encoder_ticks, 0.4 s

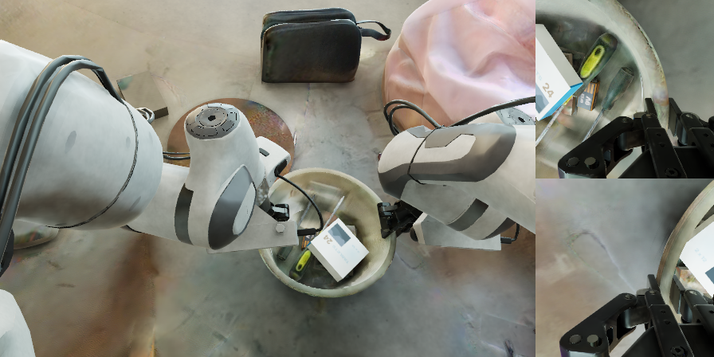R joints 1 -5 -2 -157 21 148 -29, 380 -239 89, -3 21 -98, -14 97 21, 17. L joints -58 -3 22 -157 -26 162 -21, 342 9 87, 3 -21 -98, -14 97 -21, 17. Camera -14 -1 859, 53 1 -85, 11 -99 6
2056,1988,2023,260,2290,3734,1718,17,1391,2017,2296,261,1751,3890,1807,17

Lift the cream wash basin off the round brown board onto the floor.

2055,1980,2024,257,2285,3733,1719,42,1394,2012,2295,261,1761,3884,1806,42
